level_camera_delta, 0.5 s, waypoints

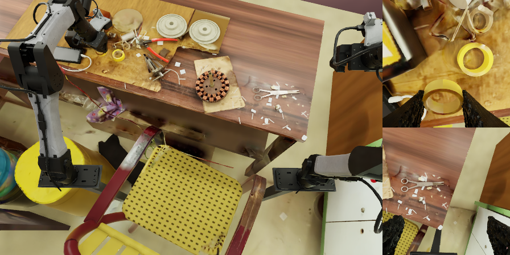R 450 590 427, 0 90 44, 100 0 0, 94. L -356 818 658, 10 98 16, 88 -1 -47, 44. Camera 888, 1 93 36, 100 -1 0

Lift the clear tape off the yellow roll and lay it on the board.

R500500500 L488526486482483509457
